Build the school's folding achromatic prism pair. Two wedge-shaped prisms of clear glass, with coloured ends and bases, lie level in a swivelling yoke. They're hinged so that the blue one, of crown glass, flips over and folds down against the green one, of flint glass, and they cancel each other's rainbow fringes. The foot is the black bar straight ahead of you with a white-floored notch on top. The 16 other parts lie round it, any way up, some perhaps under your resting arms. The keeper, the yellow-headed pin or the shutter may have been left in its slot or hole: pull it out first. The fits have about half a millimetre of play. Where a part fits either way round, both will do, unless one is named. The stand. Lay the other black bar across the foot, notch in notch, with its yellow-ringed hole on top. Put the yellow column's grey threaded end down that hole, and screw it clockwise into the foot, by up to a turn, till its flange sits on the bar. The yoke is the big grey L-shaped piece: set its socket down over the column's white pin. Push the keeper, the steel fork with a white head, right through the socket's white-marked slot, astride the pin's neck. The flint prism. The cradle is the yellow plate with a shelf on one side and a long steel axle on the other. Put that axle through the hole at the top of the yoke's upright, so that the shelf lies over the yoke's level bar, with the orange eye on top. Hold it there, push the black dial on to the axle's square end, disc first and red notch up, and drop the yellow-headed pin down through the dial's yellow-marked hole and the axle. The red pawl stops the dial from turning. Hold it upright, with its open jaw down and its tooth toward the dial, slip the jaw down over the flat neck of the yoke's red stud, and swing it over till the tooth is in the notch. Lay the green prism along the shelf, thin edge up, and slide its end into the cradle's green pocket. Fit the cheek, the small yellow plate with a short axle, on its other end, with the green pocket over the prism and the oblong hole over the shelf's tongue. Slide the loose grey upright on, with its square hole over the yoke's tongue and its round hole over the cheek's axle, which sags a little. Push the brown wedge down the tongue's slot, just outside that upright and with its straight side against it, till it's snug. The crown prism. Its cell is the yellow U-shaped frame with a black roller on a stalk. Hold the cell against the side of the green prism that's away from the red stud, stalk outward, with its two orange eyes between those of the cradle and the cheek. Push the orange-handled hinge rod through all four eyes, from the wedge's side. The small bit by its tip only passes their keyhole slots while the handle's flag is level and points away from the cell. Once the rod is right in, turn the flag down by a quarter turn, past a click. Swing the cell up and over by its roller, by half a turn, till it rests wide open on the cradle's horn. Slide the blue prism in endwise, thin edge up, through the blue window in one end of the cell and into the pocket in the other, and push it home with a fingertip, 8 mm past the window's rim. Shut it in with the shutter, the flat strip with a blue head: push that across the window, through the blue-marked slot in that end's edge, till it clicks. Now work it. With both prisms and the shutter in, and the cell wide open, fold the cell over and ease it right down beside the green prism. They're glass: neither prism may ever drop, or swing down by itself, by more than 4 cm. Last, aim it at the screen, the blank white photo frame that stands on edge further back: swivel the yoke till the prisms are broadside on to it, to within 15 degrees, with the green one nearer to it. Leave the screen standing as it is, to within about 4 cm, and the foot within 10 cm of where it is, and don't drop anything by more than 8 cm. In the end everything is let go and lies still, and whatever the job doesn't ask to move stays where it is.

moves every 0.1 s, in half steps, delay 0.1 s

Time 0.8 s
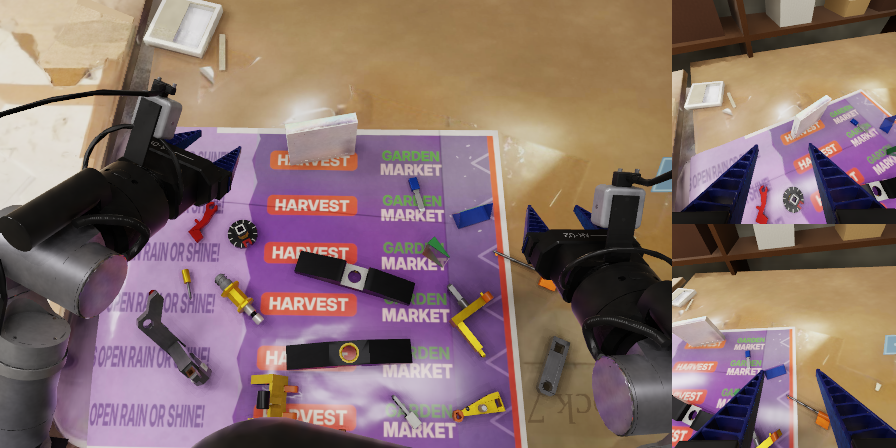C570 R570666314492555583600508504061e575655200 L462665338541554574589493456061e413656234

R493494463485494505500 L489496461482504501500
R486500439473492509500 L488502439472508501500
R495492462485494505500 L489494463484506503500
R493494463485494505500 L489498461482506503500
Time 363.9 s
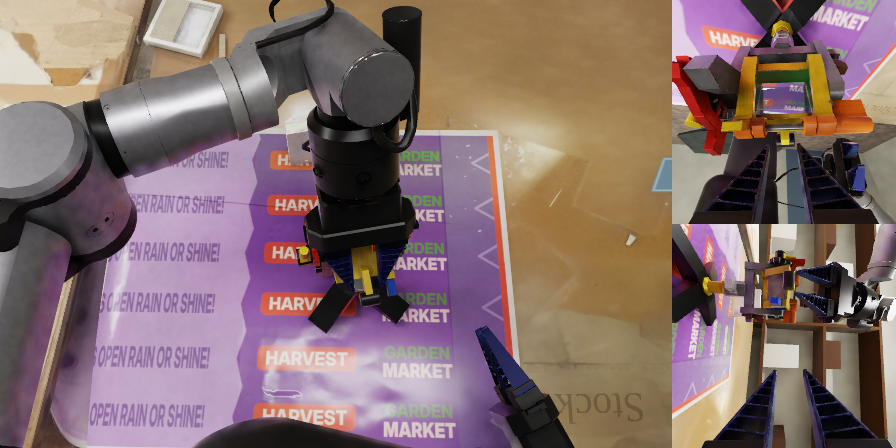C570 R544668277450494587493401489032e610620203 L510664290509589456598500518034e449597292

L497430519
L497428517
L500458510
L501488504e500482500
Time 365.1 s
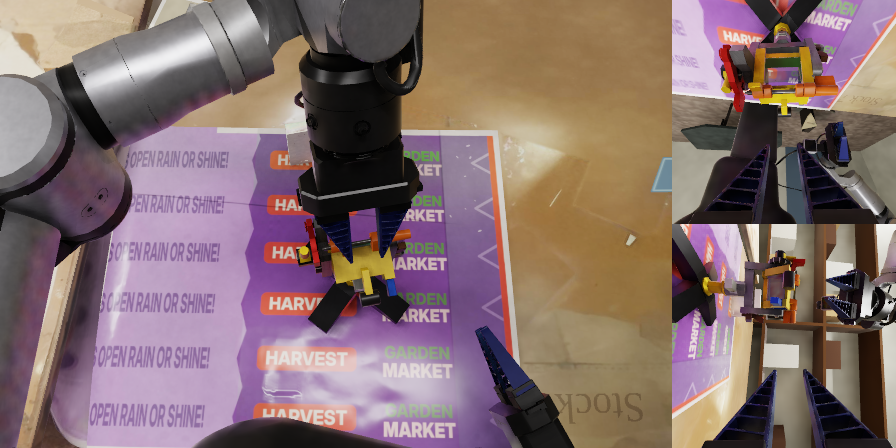C570 R544668277450494587493401489032e610620203 L510651294509589456598500519034e450589292

hold
hold
hold
hold
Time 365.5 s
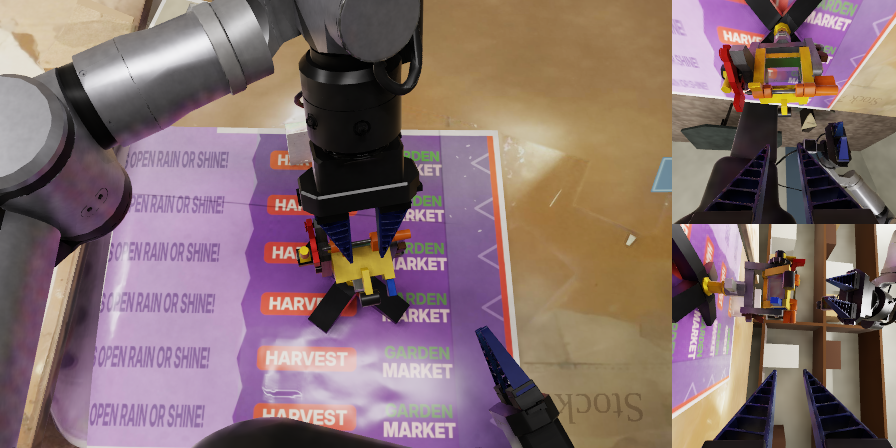C570 R544668277450494587493401489032e610620203 L510651294509589456598499519034e450589292

hold
hold
hold
hold
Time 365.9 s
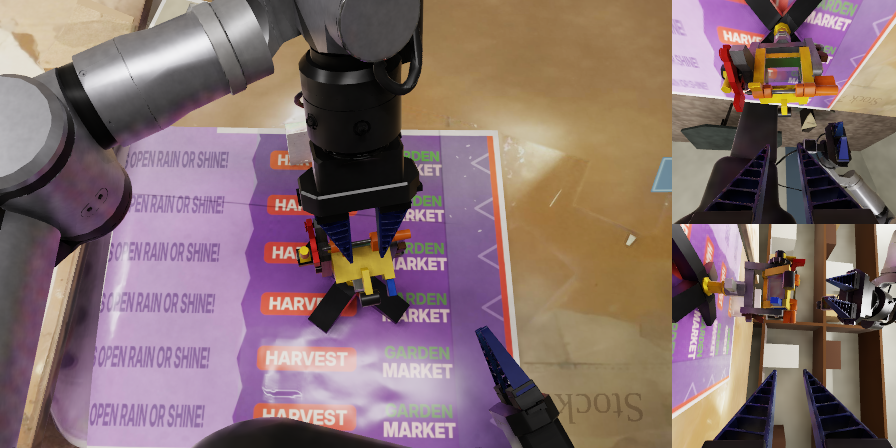C570 R544668277450494587493401489032e610620203 L510651294509589456598499519034e450589292

done
